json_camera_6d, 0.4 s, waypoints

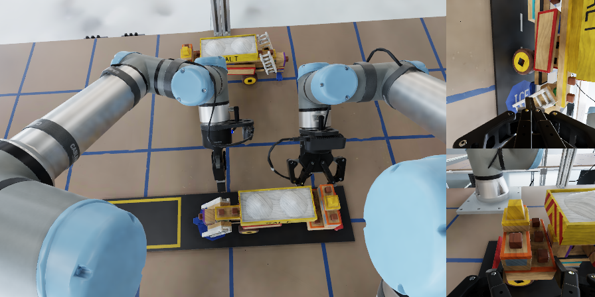R 236 120 728, 6 99 15, -100 5 4, 65. L -4 102 753, 8 96 27, -2 27 -96, 0. Camera 807, -6 -39 -92
{"right": {"position": [0.236, 0.120, 0.728], "rotation": [-0.033, 0.147, -0.989, -0.998, 0.054, 0.041], "gripper": 0.065}, "left": {"position": [-0.004, 0.102, 0.753], "rotation": [0.996, -0.072, -0.044, -0.023, 0.271, -0.962], "gripper": 0.000}}

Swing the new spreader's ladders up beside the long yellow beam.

{"right": {"position": [0.236, 0.120, 0.728], "rotation": [-0.033, 0.147, -0.989, -0.998, 0.054, 0.041], "gripper": 0.024}, "left": {"position": [0.005, 0.102, 0.758], "rotation": [0.997, -0.070, -0.038, -0.020, 0.250, -0.968], "gripper": 0.000}}
